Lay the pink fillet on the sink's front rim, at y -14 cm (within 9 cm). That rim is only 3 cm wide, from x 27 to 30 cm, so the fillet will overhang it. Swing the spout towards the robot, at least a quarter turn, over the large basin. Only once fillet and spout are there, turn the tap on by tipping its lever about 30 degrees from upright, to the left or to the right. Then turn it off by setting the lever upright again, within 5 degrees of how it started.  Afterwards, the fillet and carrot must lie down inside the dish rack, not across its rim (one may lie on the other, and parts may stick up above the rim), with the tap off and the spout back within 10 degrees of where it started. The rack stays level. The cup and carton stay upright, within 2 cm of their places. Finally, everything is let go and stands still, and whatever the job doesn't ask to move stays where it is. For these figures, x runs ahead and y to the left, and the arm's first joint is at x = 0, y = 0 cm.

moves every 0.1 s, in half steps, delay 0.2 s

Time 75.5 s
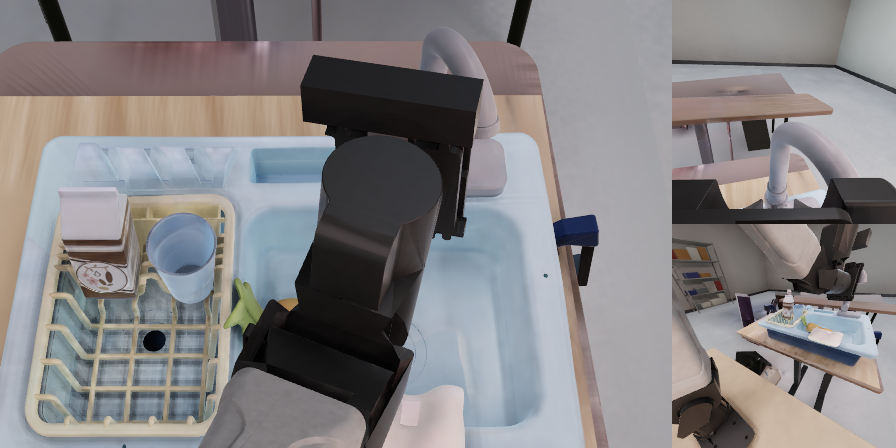C559 R515630351524516596597492477029

R467512507495494504493
R465512506494494501493
R479514503494496501500
R488512500494498501500
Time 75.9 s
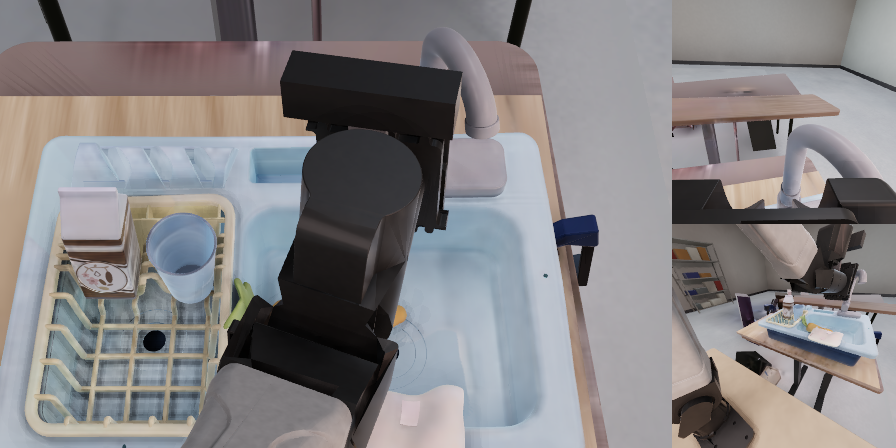C559 R511630353522516596598493479022

R498512496
R501512496
R501512496
R501512496
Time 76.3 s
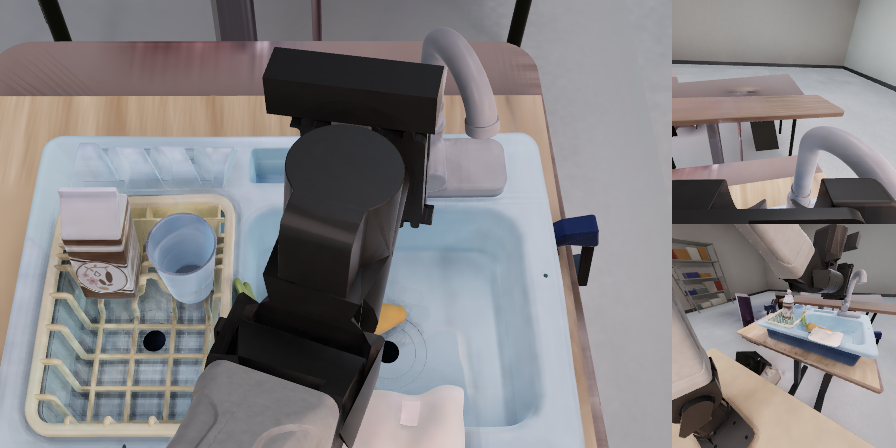C559 R509630353521517596598493480023

R499512494
R501512496
R501512496
R501510496
R499506497
R501504498
hold
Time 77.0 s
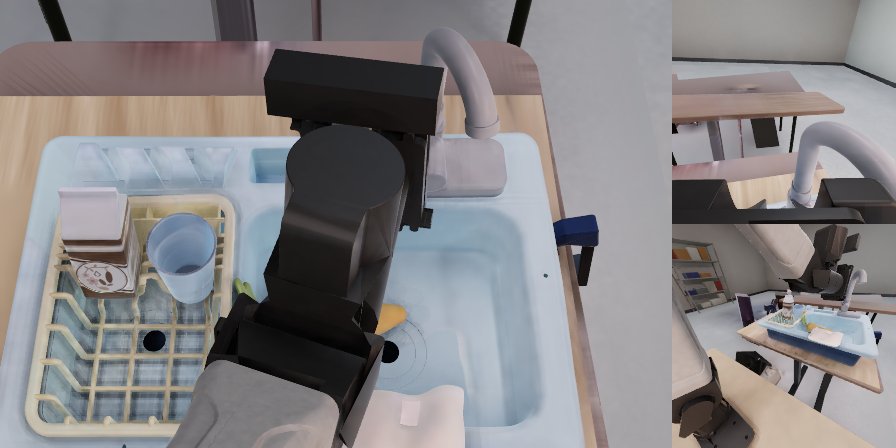C559 R509631353520519596598493481023

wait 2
R517494497503504499500
R533490493506510499500
R540488490506510499500
R544486491507512497500
R540486490507510497500
